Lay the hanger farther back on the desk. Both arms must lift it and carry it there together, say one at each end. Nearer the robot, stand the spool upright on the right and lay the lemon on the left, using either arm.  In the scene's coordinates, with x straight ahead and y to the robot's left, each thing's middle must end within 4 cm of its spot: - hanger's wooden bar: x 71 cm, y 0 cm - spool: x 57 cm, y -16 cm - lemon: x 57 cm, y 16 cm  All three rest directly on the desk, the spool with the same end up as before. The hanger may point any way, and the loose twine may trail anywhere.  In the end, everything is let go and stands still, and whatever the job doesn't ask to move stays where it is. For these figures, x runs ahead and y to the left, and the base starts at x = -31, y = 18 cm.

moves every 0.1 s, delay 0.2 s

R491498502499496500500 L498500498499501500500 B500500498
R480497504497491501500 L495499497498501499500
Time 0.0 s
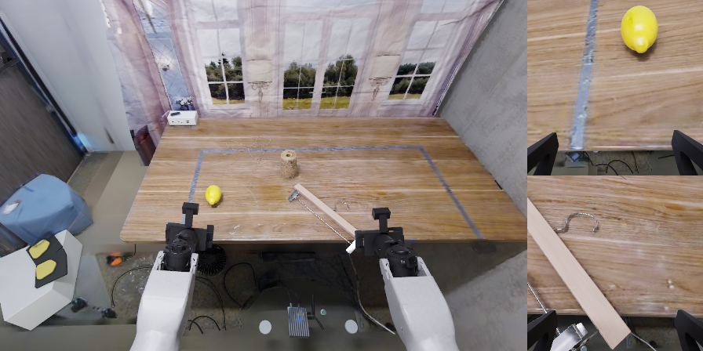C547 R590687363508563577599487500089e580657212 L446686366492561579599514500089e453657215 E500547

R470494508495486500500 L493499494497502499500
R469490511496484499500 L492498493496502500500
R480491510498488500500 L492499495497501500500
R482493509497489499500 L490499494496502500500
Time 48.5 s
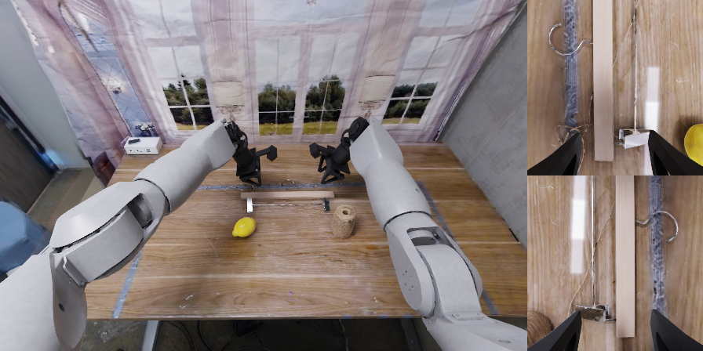C547 R552665402458591500499500600052e573613294 L499667400541591500502499400053e440598299 E500547

hold
hold
hold
hold
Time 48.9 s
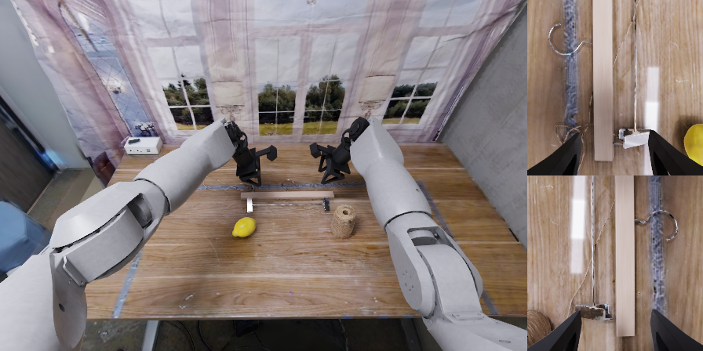C547 R552665402458591500499500600052e573613294 L499667400541591500503499400053e440598299 E500547

hold
hold
hold
hold
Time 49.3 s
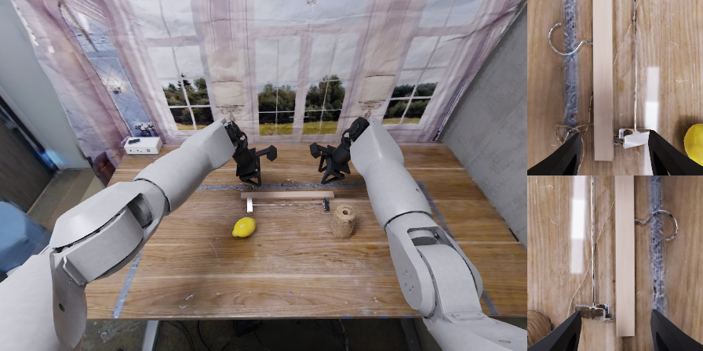C547 R552665402458591500499500600052e573613294 L499667400541591500503499400053e440598299 E500547

hold
hold
hold
hold
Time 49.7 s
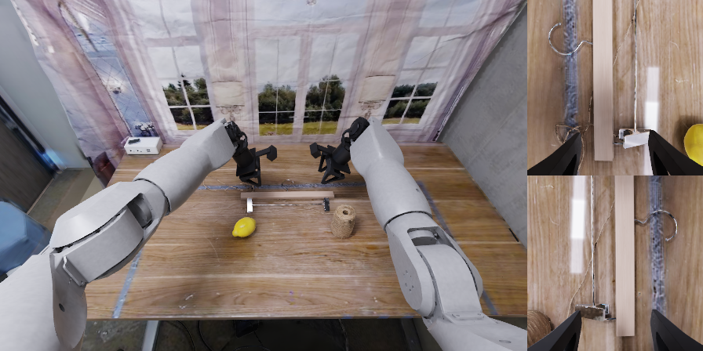C547 R552665402458591500499500600052e573613294 L499667400541591500503499400053e440598299 E500547

done
